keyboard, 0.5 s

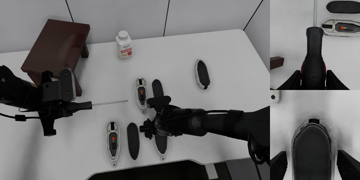R 86 668 245, -1 97 25, 100 -1 10, 63. L -188 494 243, 31 92 24, 18 19 -96, 32. Camera 693, 0 86 52, 100 0 0

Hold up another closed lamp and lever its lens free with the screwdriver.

R> a2 r15 w4 L> x14
